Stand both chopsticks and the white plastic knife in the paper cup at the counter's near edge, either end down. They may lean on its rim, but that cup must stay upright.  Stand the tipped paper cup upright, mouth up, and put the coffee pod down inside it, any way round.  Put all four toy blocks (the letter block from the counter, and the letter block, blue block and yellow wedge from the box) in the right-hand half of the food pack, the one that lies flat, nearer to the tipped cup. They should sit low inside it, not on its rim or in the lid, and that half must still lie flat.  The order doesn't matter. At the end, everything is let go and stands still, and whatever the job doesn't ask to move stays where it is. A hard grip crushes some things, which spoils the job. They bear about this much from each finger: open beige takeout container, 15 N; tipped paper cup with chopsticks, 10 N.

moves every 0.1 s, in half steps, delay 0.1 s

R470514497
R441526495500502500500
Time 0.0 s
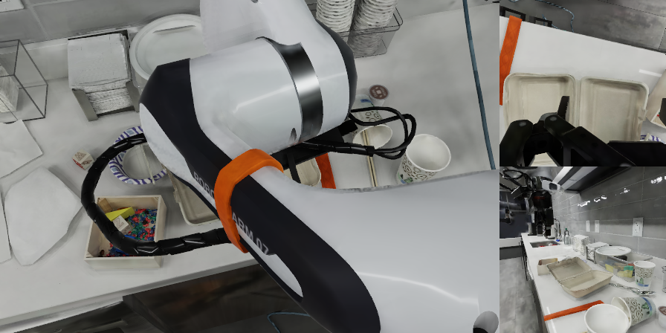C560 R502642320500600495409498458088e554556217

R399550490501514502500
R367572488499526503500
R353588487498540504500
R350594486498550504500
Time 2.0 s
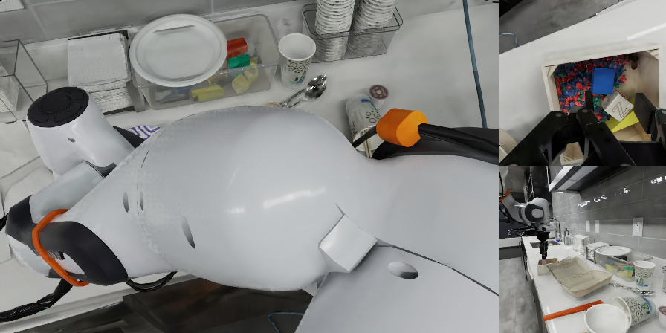C560 R441681314493600495401493514046e526554253

R496500500
hold
hold
hold
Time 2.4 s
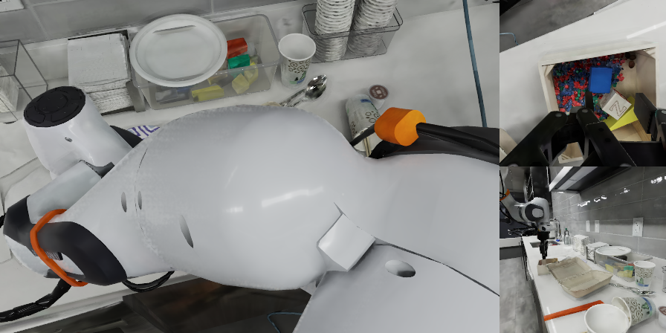C560 R441681314493600496401493515046e526554253

hold
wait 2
R503528498501492497500
R506556494501486497500
R503578494499486498500
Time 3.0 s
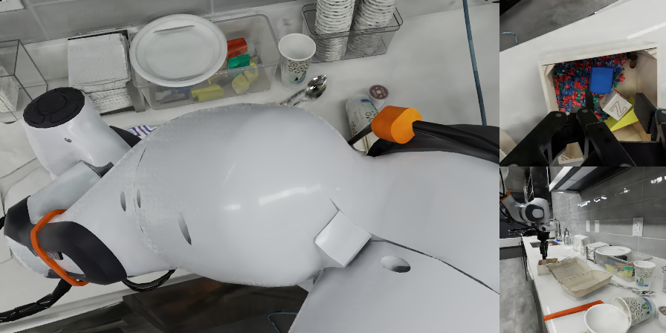C560 R441682314494600496401494513046e525555255

R500590493500490500500
R500586493499492503500
R500578496
R502550496
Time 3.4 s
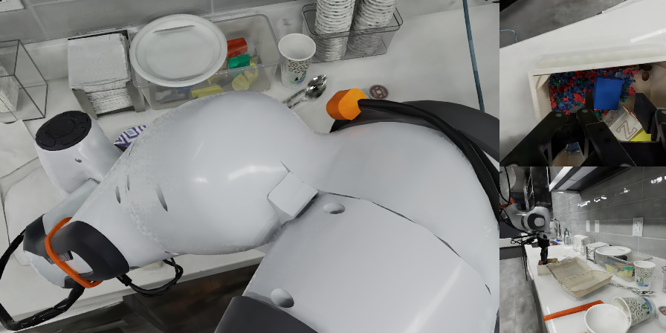C560 R440694313494600495401495509046e521557261

R503528498
R507510500
R508500502
R508498502
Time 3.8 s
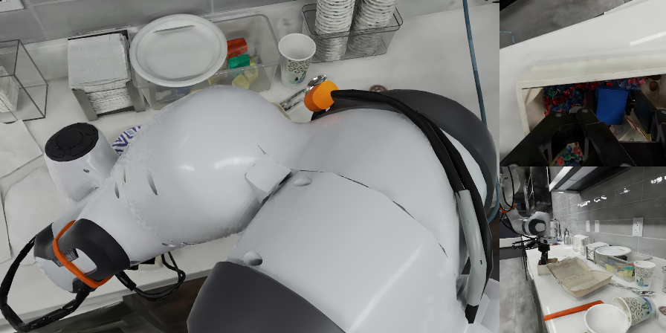C560 R440699312494600494401494509046e519559265

R508498502
R507498500502500499460
R509498499502500499460
R508496498502500499460
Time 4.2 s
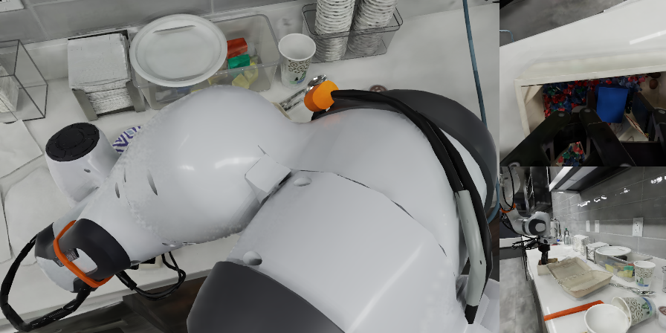C560 R440699313494600494401494509037e519559265

R506496499502500499468
R505496497502500499472
R503496498500500500472
R502496499500500500472
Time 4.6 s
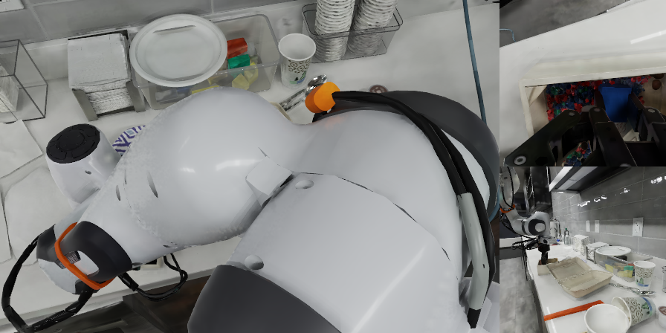C560 R440699313494600495400494508028e519559264

hold
hold
hold
hold
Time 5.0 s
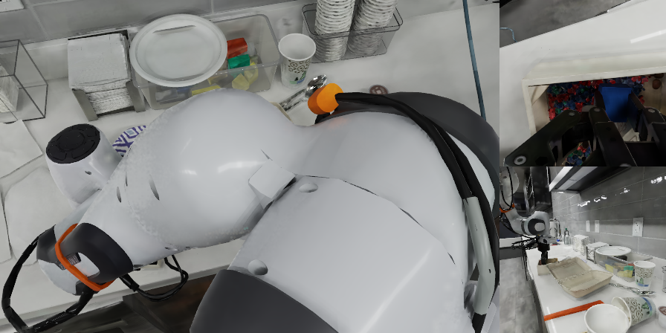C560 R441699313494600495400494508028e520558263

hold
R503466501
R505430504
R522384510
R537348515
R575344532499488498490
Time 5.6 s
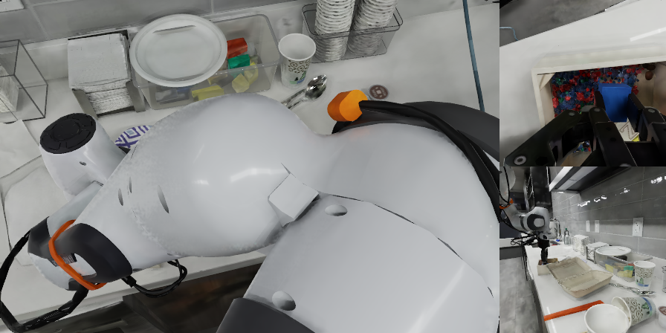C560 R442691314494600496401494509028e523556258

R605356545499480498490
R639396558498470497490
R658434562495464496490
R668476564495460496490
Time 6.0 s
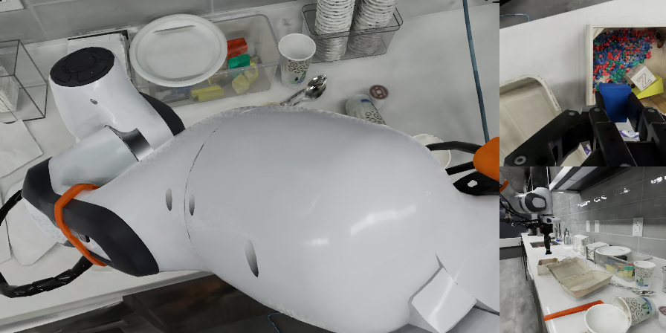C560 R457670322496600497400496499028e533552246

R670502564495458496490
R670524564496456493490
R669536565498456492490
R664548566498458492490
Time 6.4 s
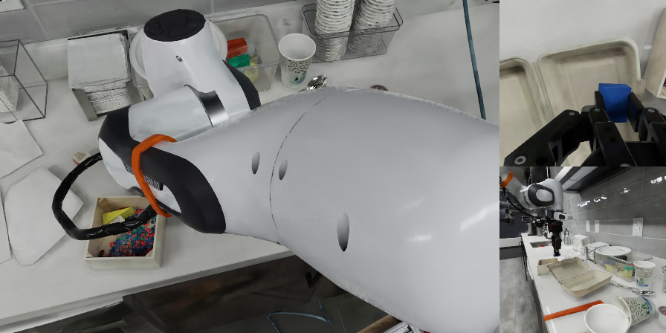C560 R483669333499600496402498480028e539552243

R659558569499462494490
R649578572500472496490
R644594575501482497490
R615608565499488498490
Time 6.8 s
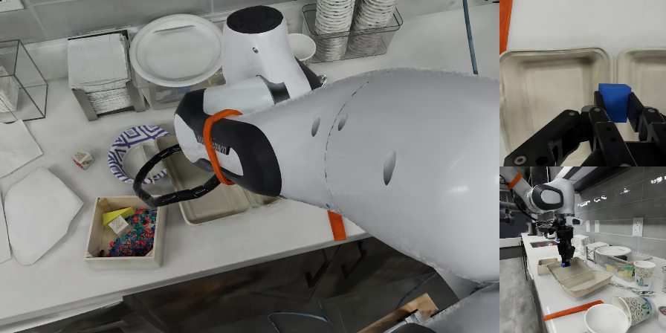C560 R508676342502600496406500465028e541552247

R587616553499492498490
R547606537499494498490
R520594526501494497490
R504562519501494497490
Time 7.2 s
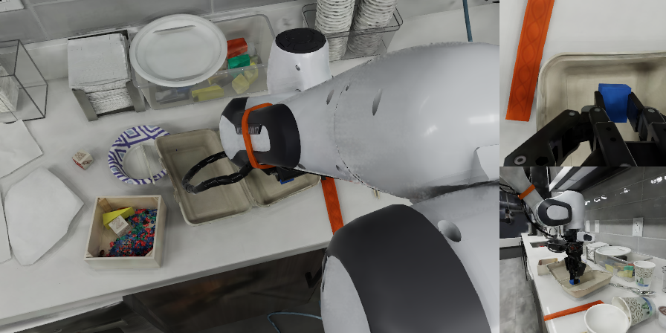C560 R522691348502600495407500464028e539554258

R502536515
R502516515
R500506516
R499506514
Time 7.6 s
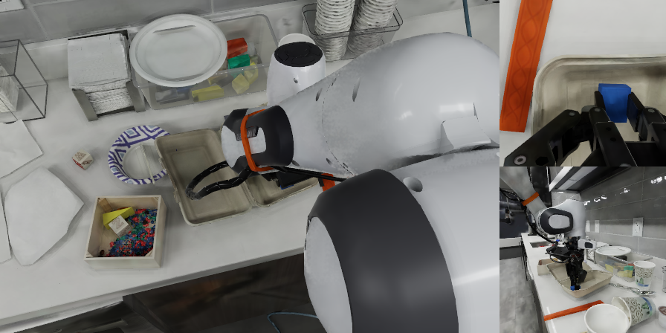C560 R522696348502600495407500463028e538555263

R499506514
R501506513500496500514
R500506512500498500510
R501506509499498498510
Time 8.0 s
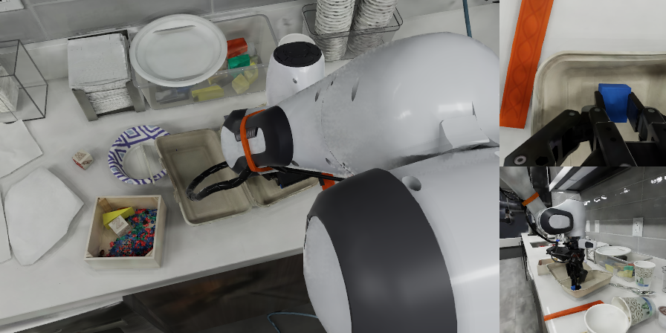C560 R522696349503600496408501462031e538555263

R501504506
R502502503
hold
hold
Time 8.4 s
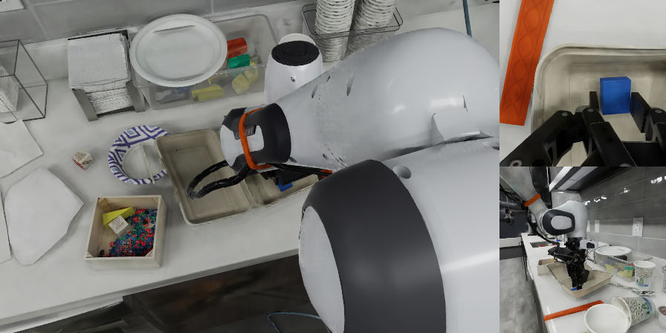C560 R522697350503600496408501461037e538556264

hold
hold
R500498496
R500498496
R500498496
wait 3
R497462495
R491428493
R457390482501500502500
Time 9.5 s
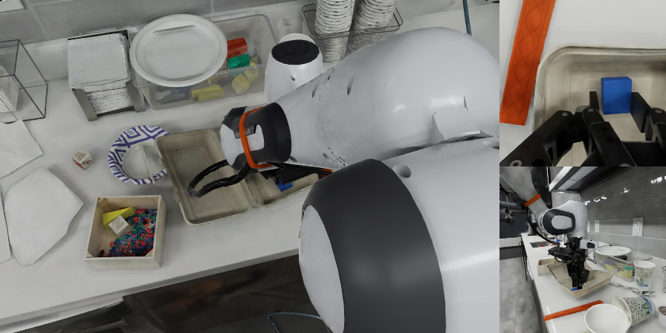C560 R522696350503600495408501461037e538555263

R423366471504498502500
R384374453506492506500
R357390438509486507500
R340416430510482508500
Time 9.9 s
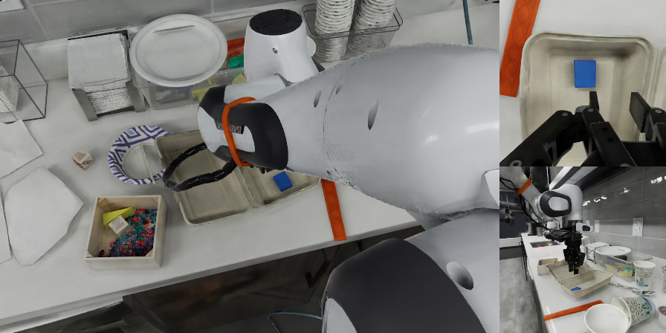C560 R511679348503600497410502457037e539553252

R335438425509478511500
R335456421509476511508
R338468422507476512508
R337478424508476514505
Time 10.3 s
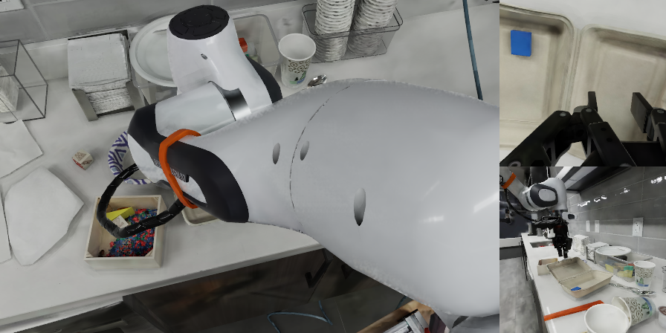C560 R486669339501600503417502445043e539552243

R333486429510478513500
R329500434511480514500
R324512439508482514500
R339540449504488511500
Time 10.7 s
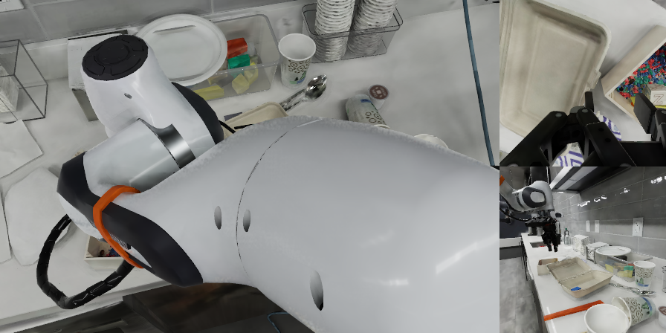C560 R462666327496600509425503433046e537552241

R353564459501492509500
R396574480500498507500
R428572496
R457550507
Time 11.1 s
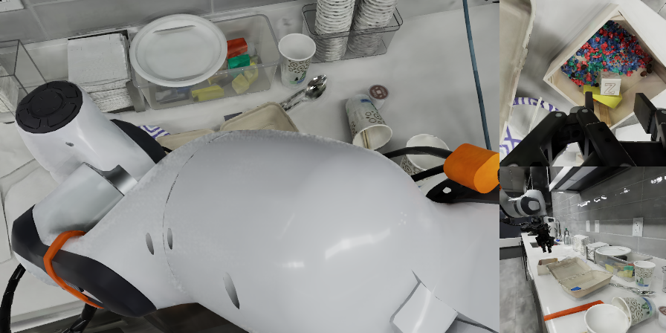C560 R444673319493599510429502429046e531553246

R473528509
R479510508
R481502507
R482500506
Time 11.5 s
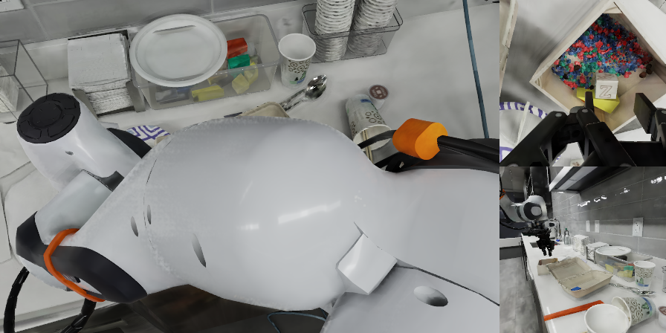C560 R442678319492599509429501429046e528554251

R484502505
R488504503
R491506501
R496504500
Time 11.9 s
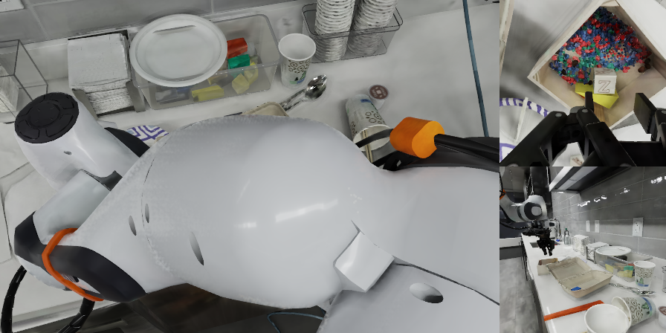C560 R440678320491599510429501430046e528554251

hold
hold
hold
hold
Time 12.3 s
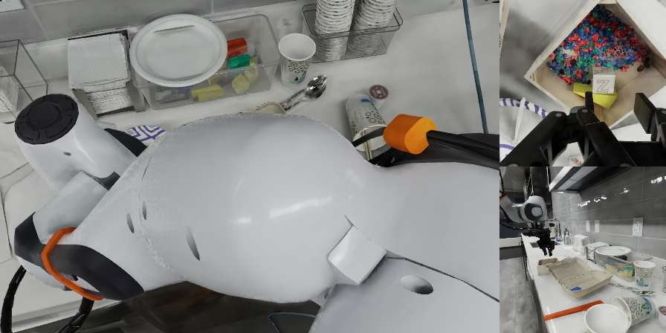C560 R440678320491599510428500430046e527554252

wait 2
R500528504501504502500
R498558508500508504500
R496582509499508503500
R497596506498506501500
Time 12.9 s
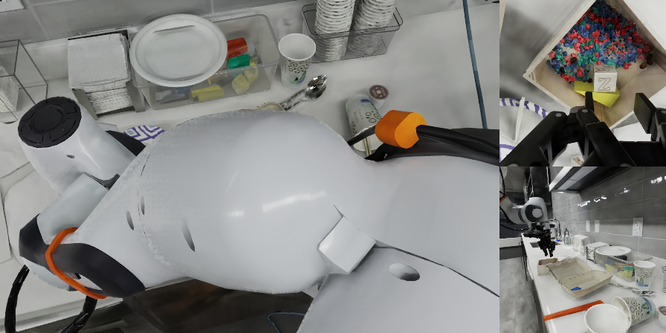C560 R439681321490599511427500432046e526555254

R496592505
R493582504
R495554503
R497528502
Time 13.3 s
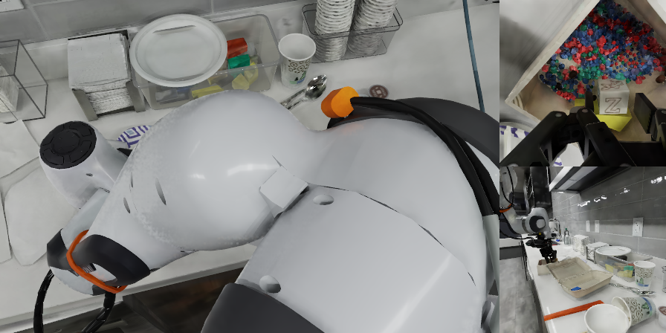C560 R438694322490599511426500433046e520558262

R497508502
R497498502
R498496501
hold
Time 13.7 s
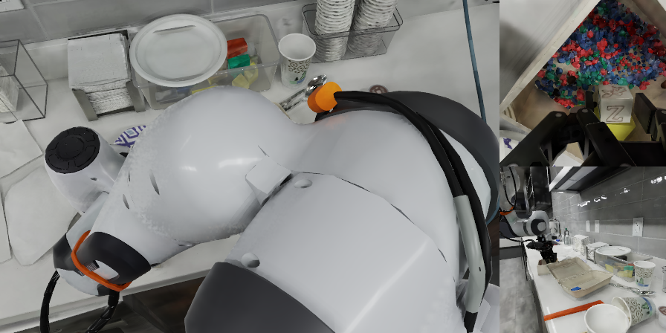C560 R438697322490599510426499433046e519559265

R500498500500500500460
R500498500500500500460
R500498500500500500460
R502498499500500500468
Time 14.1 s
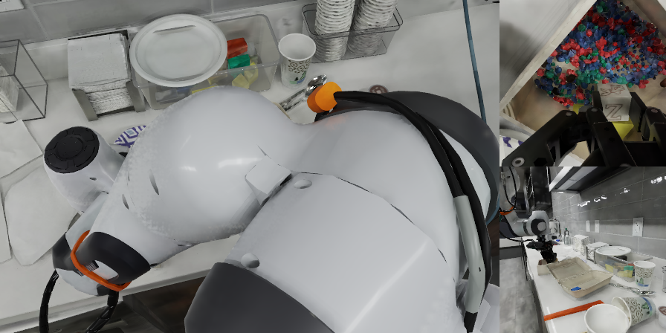C560 R438697322490599510426499433031e519559264

R502498499500500500470
R502498499500500500470
R505466497500500500470
R509434492
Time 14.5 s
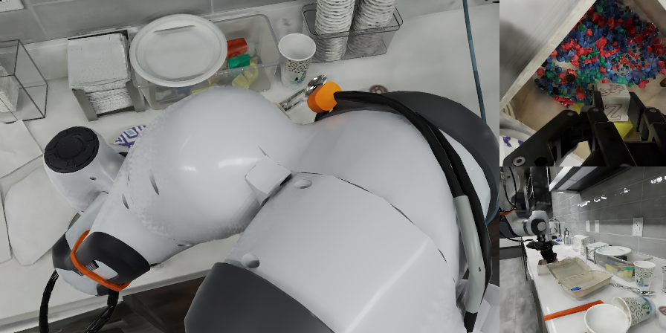C560 R438697322490599511426499433030e519559264

R524390493
R540358488
R572346499499502498490
R602350512499506498490
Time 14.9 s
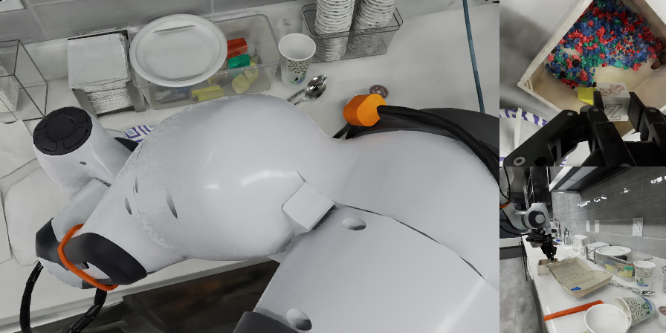C560 R439684323489599512424499434030e525556256

R637382531499512498490
R659414541497516499490
R671454550497520499490
R672478552497520499490
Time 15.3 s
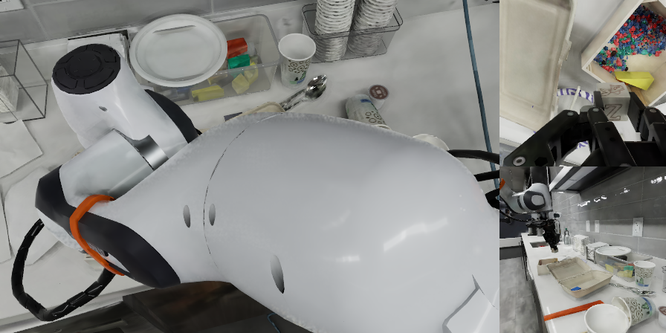C560 R456665331491599514419501441030e536552243

R666502553496522500490
R663514555496522500490
R657528558497520499490
R652538561497518499490
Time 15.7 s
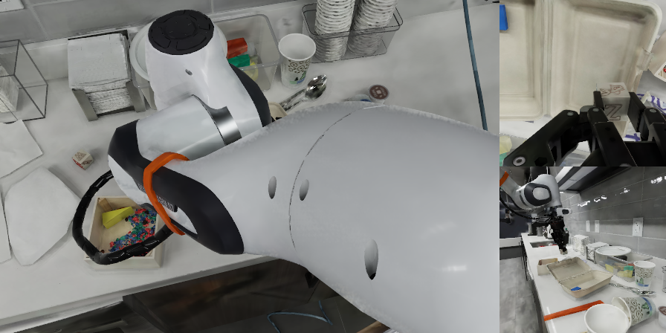C560 R481664343493599514412501453030e541552239

R645554565499514498490
R641568570502510499490
R630592570
R620610569
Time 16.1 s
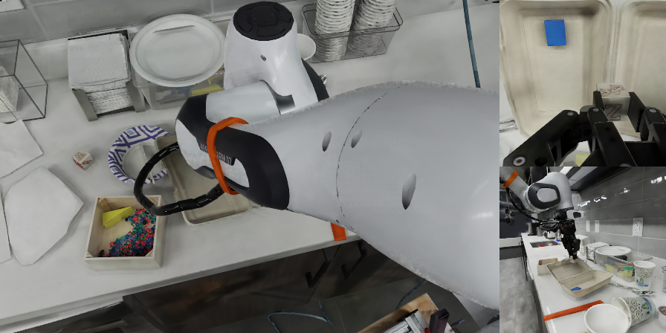C560 R504670353494599515407500462030e542552244

R586618551
R556620536
R524602521
R507586512
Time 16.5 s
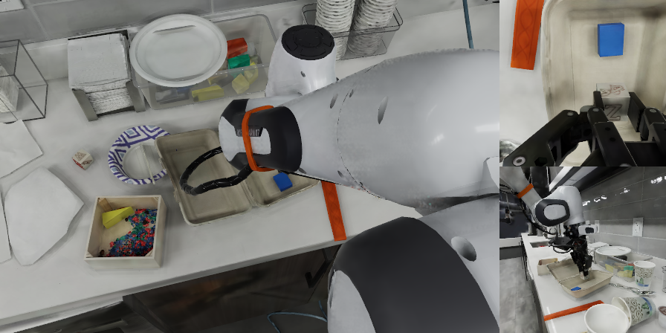C560 R518685360496599515407502463030e540553256

R500554507
R499528505
R498510504
R496502505
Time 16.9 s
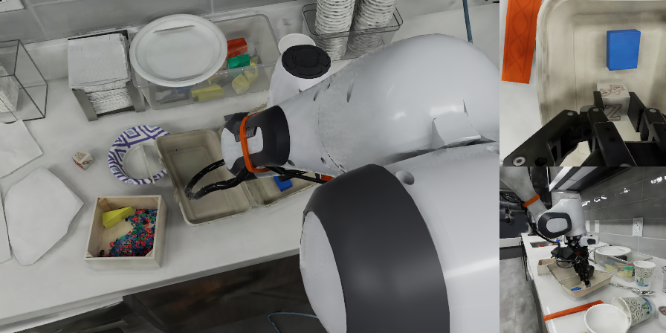C560 R519694360496599515407502463030e538555264

R496500505
R498502504
R498502504499498503514
R499502503498500501511
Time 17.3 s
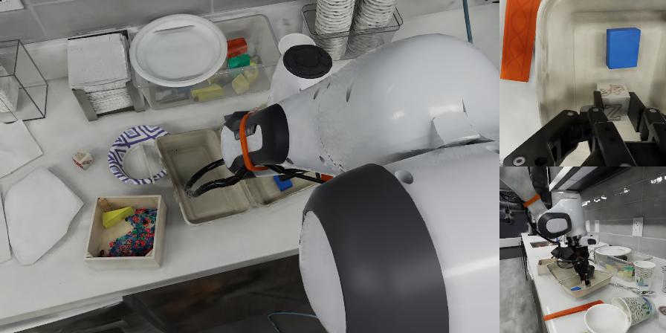C560 R519694361495599515408501462030e538555264

R501502502500500500511
hold
R503504501
hold
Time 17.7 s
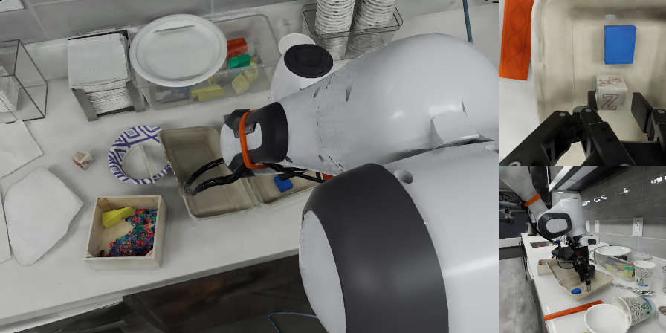C560 R518694361495599515408501462041e538555264

hold
hold
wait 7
R495464496
R490426494
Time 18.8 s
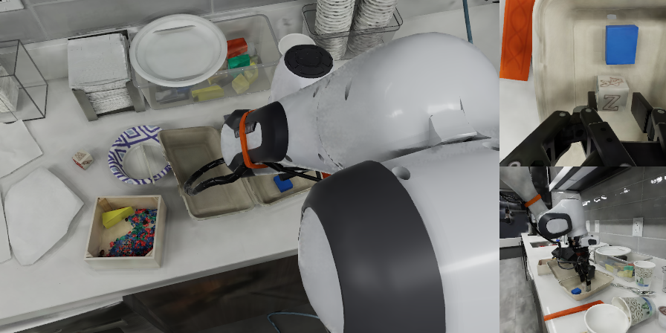C560 R518694361495599515408501462041e538555264

R452392475501490497500
R419368450500482496500
R381376424504462491500
R360392409507444489500
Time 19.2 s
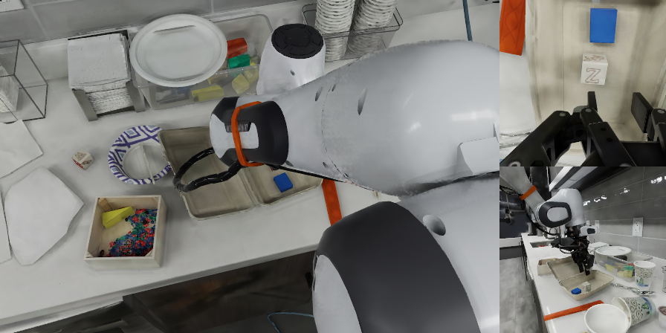C560 R511682361494598516411502455041e539554256

R352422399511424484500
R354444394512412481500
R359464395515400477500
R361474399515396475500
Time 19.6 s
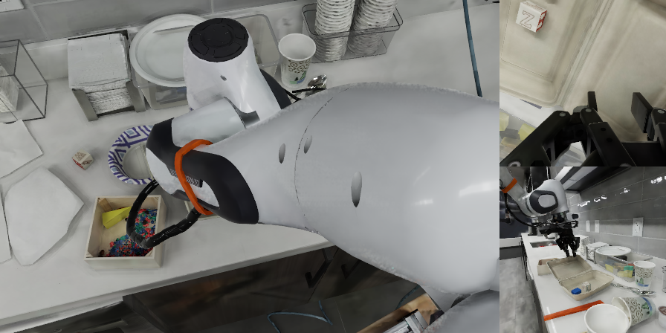C560 R485670350493598521435511425041e539552245

R361486403515394475500
R361492406516396476500
R356504413516404479500
R350516424515412482500
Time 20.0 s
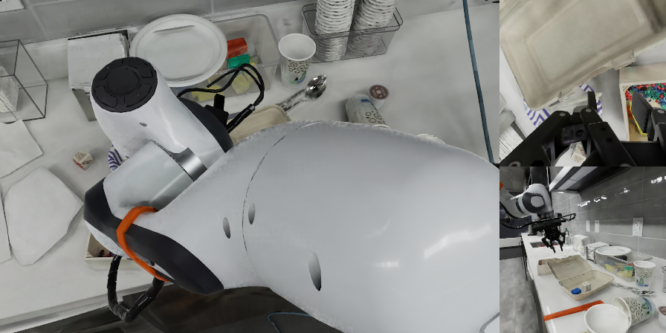C560 R461668334491597525485523404041e538552242

R361544438511434487500
R373568450507454489500
R411574471503474494500
R442572488502490496500
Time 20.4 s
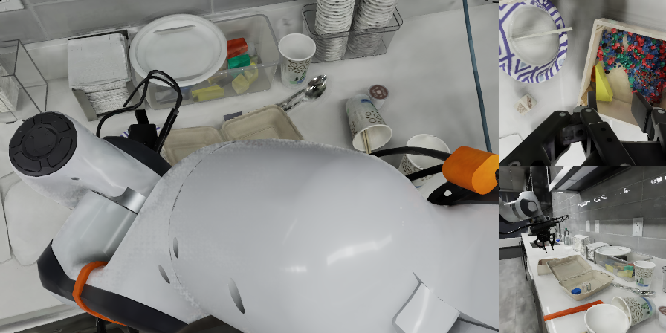C560 R441673323489596527520529406041e532553246

R469546502
R485524506
R491504505
R494494506
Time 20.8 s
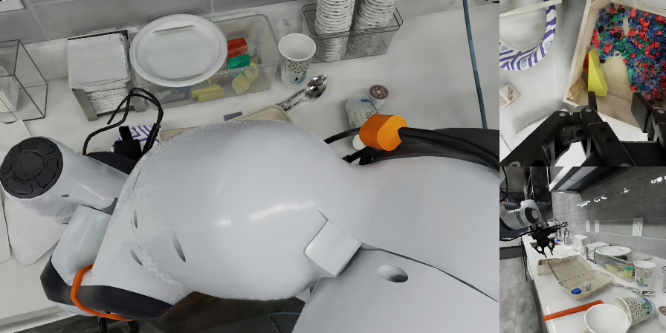C560 R436681321489596526524528407041e525555253

R498494504
R499494503
hold
hold
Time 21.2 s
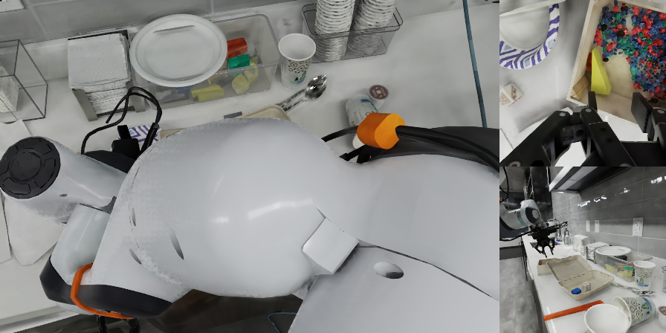C560 R435680322489596527524529407041e525555253

hold
hold
hold
hold
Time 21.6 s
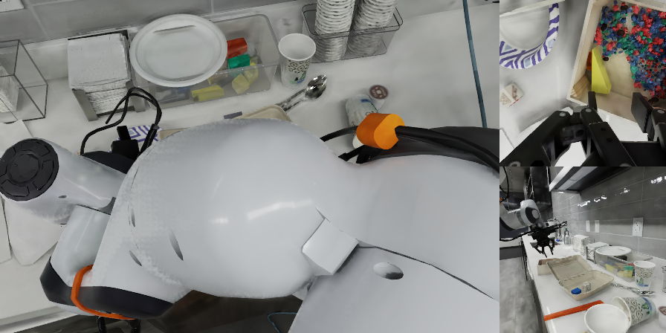C560 R435680322489596528523529407041e525555253

hold
R496520514502500496500
R490542527506500494500
R487556529506500494500
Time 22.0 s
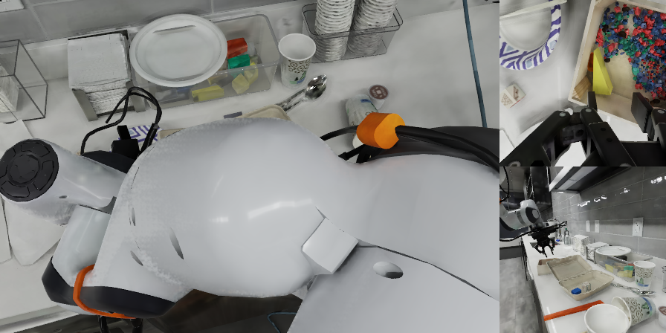C560 R435680323490595529523531408041e525555254

R482566529
R479564524
R479560519
R480554514
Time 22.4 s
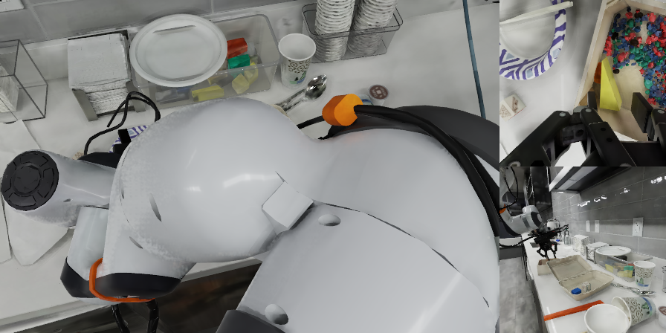C560 R435688327493595532524532408041e520557260

R483552510
R484550505
R486550504
R488536503
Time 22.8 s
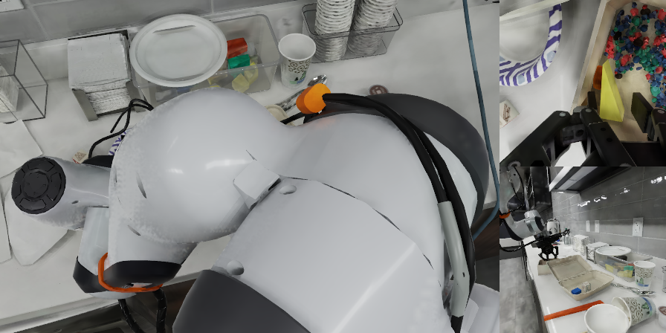C560 R434694328493595531524532408041e517560264

R488524503
R488514503
R488508500
R489508502
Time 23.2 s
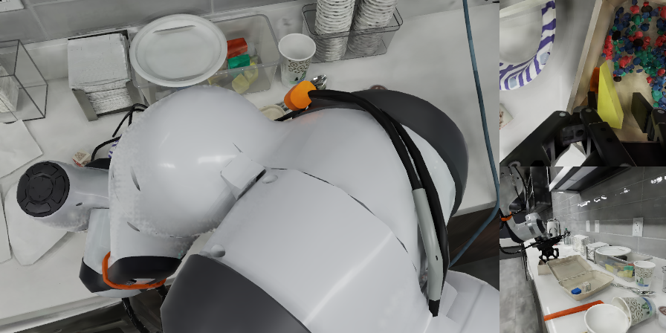C560 R434697328493595531524532408041e515561266

R491508501
R493508500501500502460
R496506500500500500460
R497504499500500500463
